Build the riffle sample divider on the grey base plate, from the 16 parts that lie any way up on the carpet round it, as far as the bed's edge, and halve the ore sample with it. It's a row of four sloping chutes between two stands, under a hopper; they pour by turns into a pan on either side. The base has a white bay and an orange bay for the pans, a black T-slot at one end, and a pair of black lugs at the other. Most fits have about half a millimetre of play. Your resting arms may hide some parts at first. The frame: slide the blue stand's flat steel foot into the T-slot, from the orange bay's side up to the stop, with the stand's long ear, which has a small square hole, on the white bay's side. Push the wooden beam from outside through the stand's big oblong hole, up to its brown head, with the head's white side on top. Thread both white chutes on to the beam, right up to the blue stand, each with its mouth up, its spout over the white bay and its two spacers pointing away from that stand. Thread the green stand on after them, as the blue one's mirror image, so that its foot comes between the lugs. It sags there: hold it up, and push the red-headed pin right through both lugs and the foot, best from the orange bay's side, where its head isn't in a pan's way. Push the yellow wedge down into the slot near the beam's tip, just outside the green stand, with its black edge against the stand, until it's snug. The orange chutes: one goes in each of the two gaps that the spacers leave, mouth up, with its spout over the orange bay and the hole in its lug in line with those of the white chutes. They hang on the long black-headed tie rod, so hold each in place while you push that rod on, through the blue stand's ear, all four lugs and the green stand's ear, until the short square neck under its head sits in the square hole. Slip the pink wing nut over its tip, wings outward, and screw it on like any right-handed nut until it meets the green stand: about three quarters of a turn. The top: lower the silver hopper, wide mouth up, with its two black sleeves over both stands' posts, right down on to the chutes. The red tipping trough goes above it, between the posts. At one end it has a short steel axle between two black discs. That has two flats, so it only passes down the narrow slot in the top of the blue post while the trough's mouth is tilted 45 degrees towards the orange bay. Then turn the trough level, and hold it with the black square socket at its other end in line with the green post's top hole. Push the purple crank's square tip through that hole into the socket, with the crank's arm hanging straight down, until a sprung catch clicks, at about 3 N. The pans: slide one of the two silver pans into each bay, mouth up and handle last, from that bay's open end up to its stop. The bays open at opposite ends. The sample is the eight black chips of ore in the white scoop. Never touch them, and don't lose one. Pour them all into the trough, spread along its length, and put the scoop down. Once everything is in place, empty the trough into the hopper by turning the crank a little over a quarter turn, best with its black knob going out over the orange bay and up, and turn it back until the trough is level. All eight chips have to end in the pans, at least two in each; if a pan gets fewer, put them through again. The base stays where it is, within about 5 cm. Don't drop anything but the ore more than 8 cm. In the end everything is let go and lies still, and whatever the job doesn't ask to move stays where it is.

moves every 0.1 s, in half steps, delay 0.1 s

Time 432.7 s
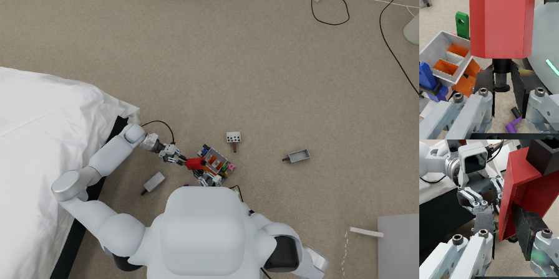C570 R477792322428487568559542569020e594764217 L474805328581548467468489406018e374730281

R491502508
R490502512
R491502511e480510494
R496502507e485506490
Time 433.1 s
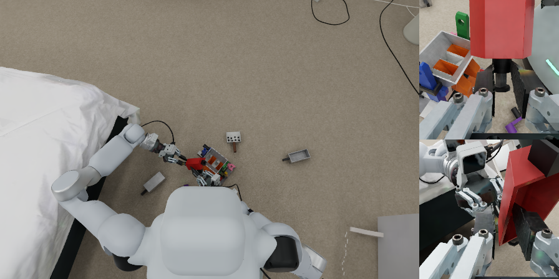C570 R475792324428487568559541570020e592765217 L474805328581548467468489406018e374730281

R500504503
R500504500
R500504500
R500504500
R500504500
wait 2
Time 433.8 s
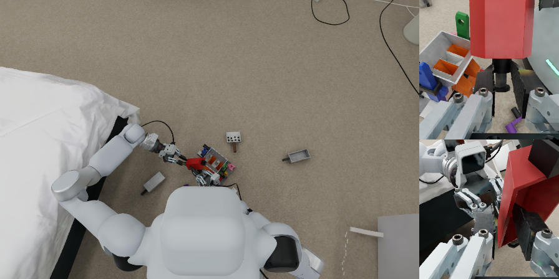C570 R475792324428488568559541569020e591766216 L474805328581548467468489406018e374730281

hold
R500500500500500500480
R500500500500500500480
R500500500500500500488
